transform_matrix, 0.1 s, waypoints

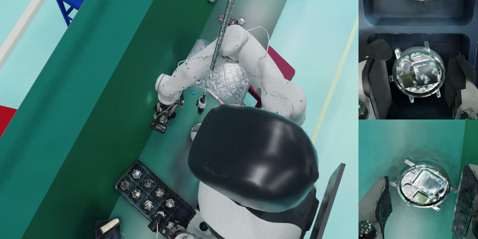R 375 -163 23, -1 38 -93, 100 3 0, 44. L 140 243 16, 36 -10 -93, -26 -97 1, 35. Camera 176 90 1372, 10 -21 -97, -91 -43 0
right matrix: -0.025 1.000 -0.011 0.375 0.926 0.027 0.376 -0.163 0.376 -0.001 -0.927 0.023; gripper: 0.044
left matrix: 0.896 -0.262 0.358 0.140 -0.240 -0.965 -0.104 0.243 0.373 0.007 -0.928 0.016; gripper: 0.035

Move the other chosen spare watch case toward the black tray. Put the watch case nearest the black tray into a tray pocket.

right matrix: -0.027 1.000 -0.010 0.374 0.928 0.028 0.371 -0.164 0.371 0.000 -0.929 0.021; gripper: 0.025
left matrix: 0.892 -0.275 0.358 0.140 -0.254 -0.961 -0.105 0.243 0.373 0.002 -0.928 0.016; gripper: 0.025
